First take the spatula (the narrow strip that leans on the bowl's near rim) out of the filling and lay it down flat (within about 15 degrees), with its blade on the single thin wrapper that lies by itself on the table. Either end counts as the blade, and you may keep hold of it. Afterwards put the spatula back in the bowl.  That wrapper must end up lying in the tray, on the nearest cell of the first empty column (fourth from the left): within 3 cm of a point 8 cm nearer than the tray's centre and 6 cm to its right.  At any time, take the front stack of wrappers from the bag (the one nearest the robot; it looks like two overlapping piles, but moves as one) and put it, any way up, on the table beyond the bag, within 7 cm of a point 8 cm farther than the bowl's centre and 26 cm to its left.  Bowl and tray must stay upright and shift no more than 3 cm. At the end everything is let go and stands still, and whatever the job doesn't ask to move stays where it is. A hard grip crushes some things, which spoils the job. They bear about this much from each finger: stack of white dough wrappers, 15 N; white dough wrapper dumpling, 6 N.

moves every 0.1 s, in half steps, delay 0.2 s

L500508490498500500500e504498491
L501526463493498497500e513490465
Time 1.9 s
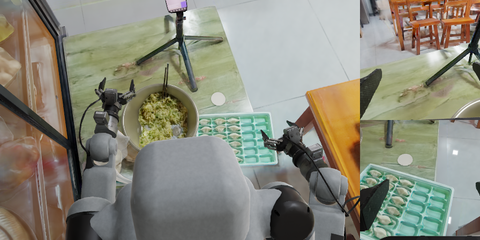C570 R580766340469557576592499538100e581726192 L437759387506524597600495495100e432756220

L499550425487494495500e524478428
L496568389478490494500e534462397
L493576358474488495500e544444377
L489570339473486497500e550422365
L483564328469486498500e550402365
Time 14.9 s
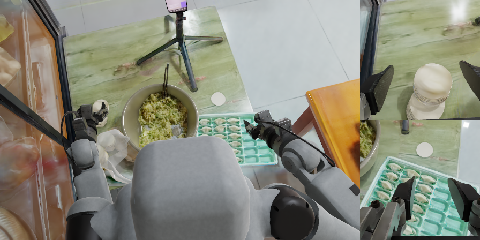C570 R555767344472579554590501544042e632690238 L405792373486557581598497519077e445759224

R435504503483498495500e528364725
R428498509482496491500e482282781
R452504506488496492500
R465504507492500489500e434392646
R443508501484504493500
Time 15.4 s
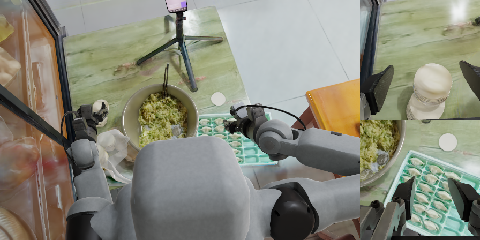C570 R541767345475586544589503545042e635666282 L405792373486557581598497519077e445759224

R427506503484502493500
R450504506491502496500
R449506502493504497500
R440512496489510498500
R425510495487510497500
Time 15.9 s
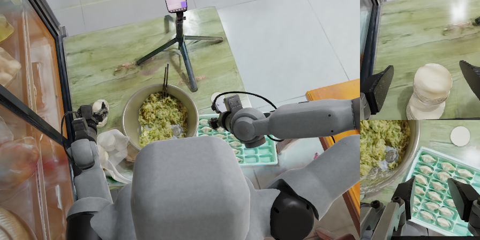C570 R528769344481592534592504539042e616650312 L405792373486557581598497519077e445759224

R449506498491508498500
R447508499494510499500
R441516490489516498500e434536558
R426514489489516498500e428554560
R447510492492512500500
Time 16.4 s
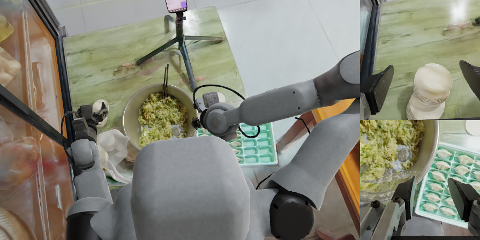C570 R513771341487595527596505529042e598651329 L405792372486557581598497519077e445759224

R445512491494514501500
R440516488492520500500e441564539
R427518482489518498500e435582540
R446514487492514500500
R448516486494516501500
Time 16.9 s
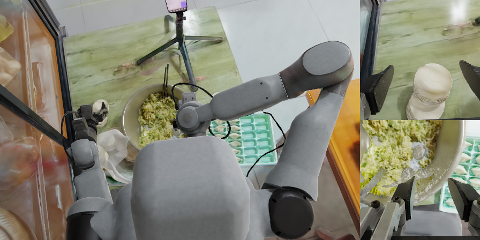C570 R498775338493597521599505513042e583664339 L405792372486557581598497519077e445759224

R444524485494520499500e443574520
R432528479492520500500e434588518
R454520483494516501500
R458522486496516501500
R452530483496520499500
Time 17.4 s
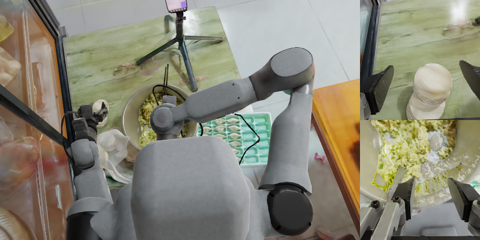C570 R485780333495598517600505499042e568679344 L405792372486557581598497519077e445759224

R453530481496516499500e447552501
R462528485498514498500e461550498
R469528486496514501500
R471522488498512500500
R478518492500510500500
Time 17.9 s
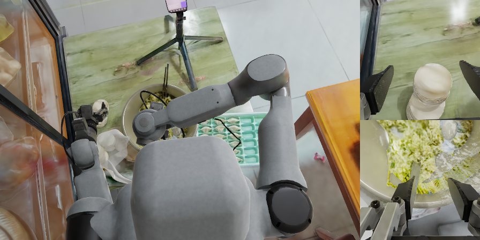C570 R475786329499599515599504484042e557688344 L405792372486557581598497519077e445759224

R482516491500506500500
R491512496
R493510497500504500500
R493510497
R491510496500504500500
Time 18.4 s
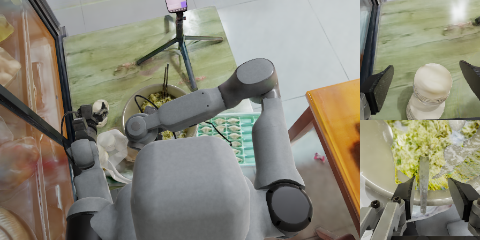C570 R470790328499599515597504478042e551692344 L405792372486557581598497519077e445759224

R491510496500506500500
R491510496e491520496
R493510495500504500500e493518495
R495506495
hold
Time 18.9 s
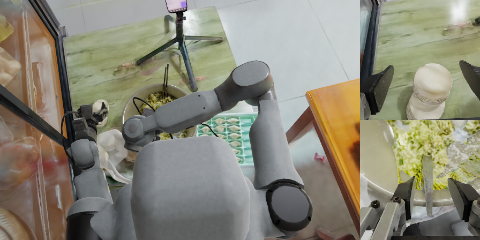C570 R469792327500599515597504475042e549694343 L405792372486557581598497519077e445759224

hold
hold
R498516498
R497532496
R503546495498498498500
R503548495
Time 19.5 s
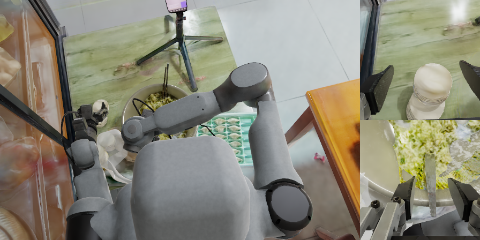C570 R468795327499599515596505474042e549696343 L405792372486557581598497519077e445759224

R504536499
R504530497
R502526500
R502526498
R502520498
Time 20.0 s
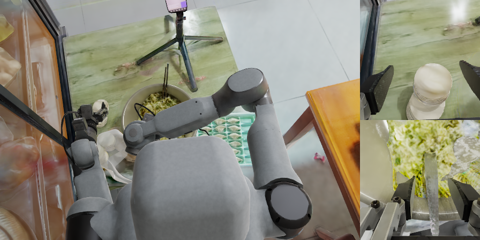C570 R468803326500599514597504475042e548701341 L405792372486557581598497519077e445759224

R502518498
R502510498
R502510500
R500512500
R502514498
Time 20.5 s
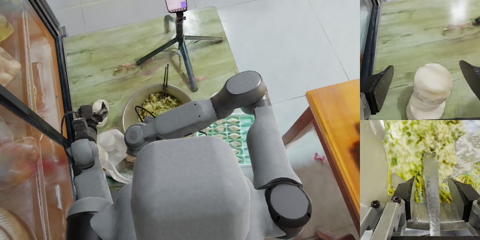C570 R468807326500599514597504475042e548704341 L405792372486557581598497519077e445759224

R502514498500498500500
R502510500
R502504500
hold
hold
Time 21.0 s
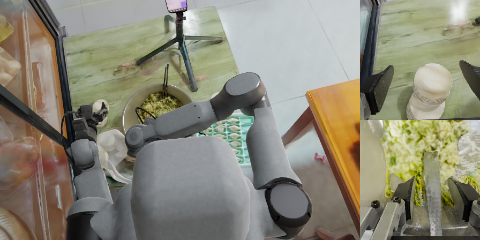C570 R468809325499599514597504475042e548705340 L405792372486557581598497519077e445759224

hold
R502502502500498500494
R502502502500498500494
R502500500500500500488
R500500500500500500488
R500500500500500500488
R500500500500500500488
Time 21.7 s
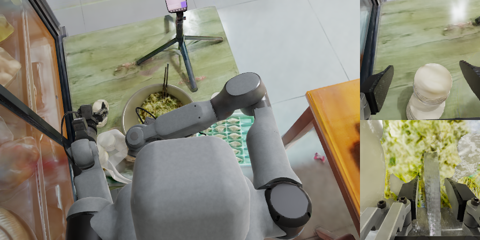C570 R468809326499599514597504476029e548705340 L405792372486557581598497519077e445759224

R500500500500500500488
R500500500500500500488
R500500500500500500490
R500500500500500500494
R500500500500500500494
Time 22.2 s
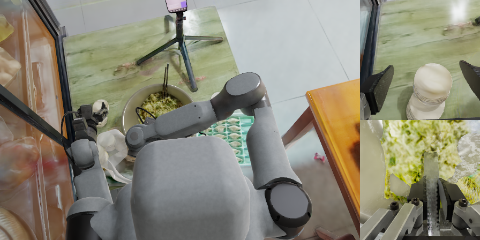C570 R468809326499599514597504476018e548705340 L405792372486557581598497519077e445759224

R500500500500500500494
R500500500500500500504
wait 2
R499494496
R499486494
R496474489494500501500
R493464487490500502500
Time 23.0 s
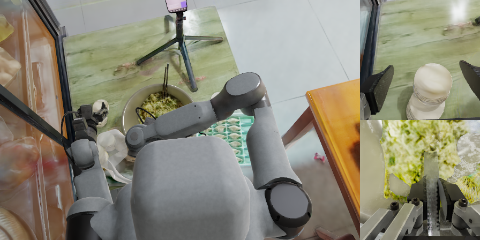C570 R469809325500599514597504476018e548704340 L405792372486557581598497519077e445759224

R493452485489500504500
R492446481487500505500
R494442491493500504500
R495440505
R503442514502498500500
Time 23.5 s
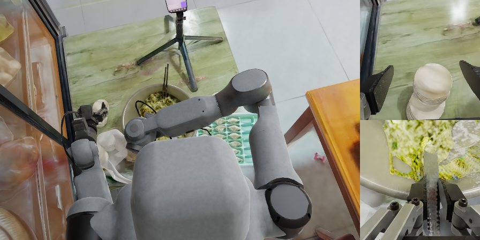C570 R467798321498600505597503475018e551700342 L405792372486557581598497519077e445759224

R506446521504496499500
R505468515
R501488506
hold
hold
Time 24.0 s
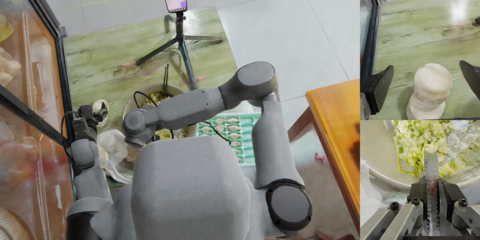C570 R468788324498600507597504477018e554694343 L405792372486557581598497519077e445759224

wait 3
R516490509506492501500
R532480516512482500500
R548472523516474499500
R554468526520470500500
R536480515512482500500
R539484512510482500500
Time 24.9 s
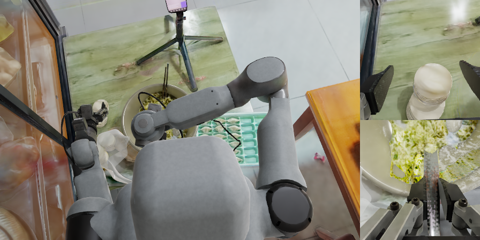C570 R477783329496598517600505493018e560688344 L405792372486557581598497519077e445759224

R550480526516474501500e555444497
R540484518512482500500e538450498
R540488518511480502500
R553490530515472503500
R547494521510482500500
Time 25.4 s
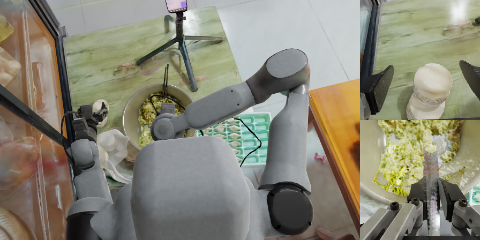C570 R486779335490596526599506512018e573678343 L405792372486557581598497519077e445759224

R542496516509482502500
R551498530511474506500
R551502522509482502500
R549502521509482502500e565472466
R551502530511474504500e584470450
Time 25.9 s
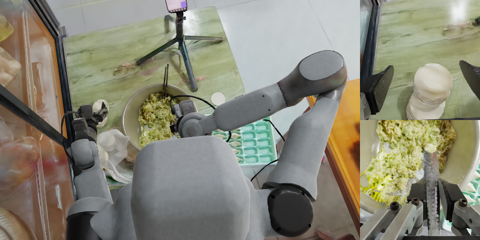C570 R500778342483593533595507531018e591671336 L405792372486557581598497519077e445759224

R553506528506482501500
R550506524507482503500
R554504534511476506500
R554508524507484503500
R552510526507482503500
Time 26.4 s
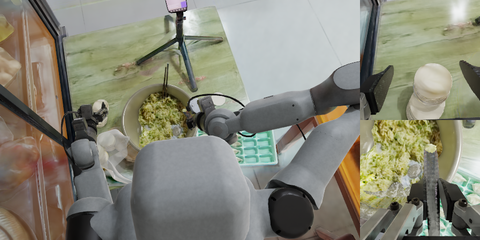C570 R511778351470588536585507553018e609667324 L405792372486557581598497519077e445759224

R555508538511476506500
R558512535509484502500
R553518532507484503500
R553520540507478505500
R559524541507484503500
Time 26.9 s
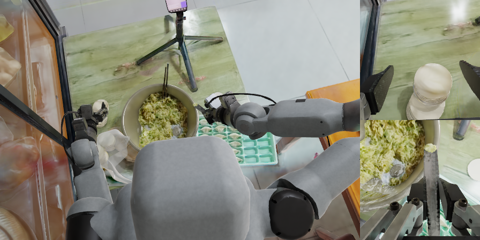C570 R521780358459584536572506569018e624666308 L405792372486557581598497519077e445759224

R558526543507484505500
R554530542507480507500
R563536550507482505500
R559540547505482503500
R558548545505484503500
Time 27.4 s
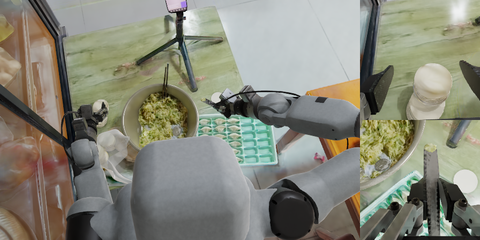C570 R533786368447579532557505582018e629667301 L405792372486557581598497519077e445759224

R556550544505484503500
R540536526502490502500
R538536527502490502500
R537544531503484505500
R552554543505484503500
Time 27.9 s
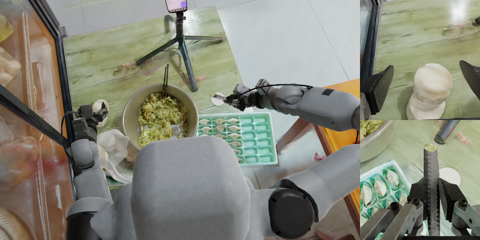C570 R542794376439575527545505589018e626670306 L405792372486557581598497519077e445759224

R539538529502492500500
R530542527502494500500
R521548524503490504500
R527550523502492500500
R520544516500496500500
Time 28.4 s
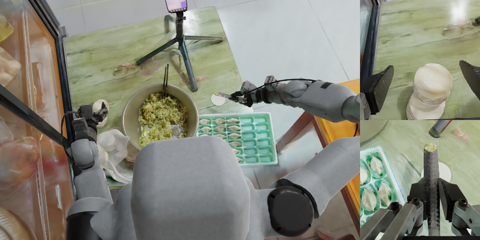C570 R549805384434572522535503594018e621676313 L405792372486557581598497519077e445759224

R505538513
R504536507500498500500
R503528505
R503522505e476508523
R504520501e476502523
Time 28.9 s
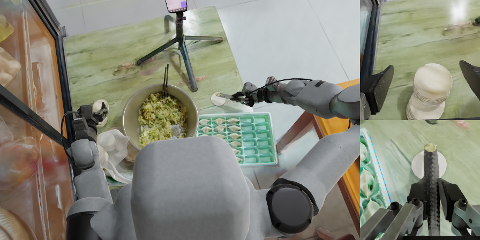C570 R550813388433571521533503595018e615683320 L405792372486557581598497519077e445759224

R513524495
R515520501
R513520502
R515520501
R515516501e486502511
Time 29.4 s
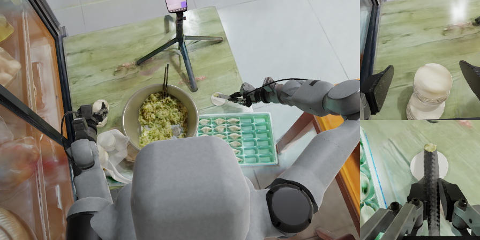C570 R549816388433571520532504595018e611684323 L405792372486557581598497519077e445759224

R513508502e488498511
R512506500
R511502504
R511502504
R511502504
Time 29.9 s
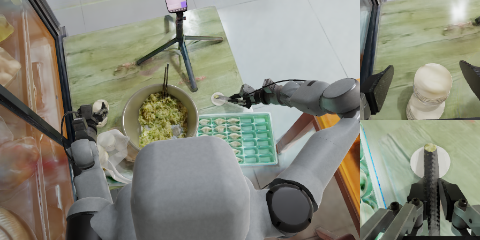C570 R550819387434572520532504595018e609684325 L405792372486557581598497519077e445759224

R511502504
R511502502
R511502502
R516506501500498490500
R524510499496498480500
R518512500496500482500
R504514501498498488500
R498514492496498493500
R502512498
R505514495499498494500e481496516
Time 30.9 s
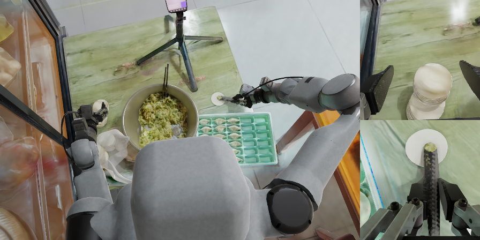C570 R554821388442579518533502595018e607681327 L405792372486557581598497519077e445759224

R505518495497498495500e477496517
R505512495497498495500
R505514497
R505516495
R503514495
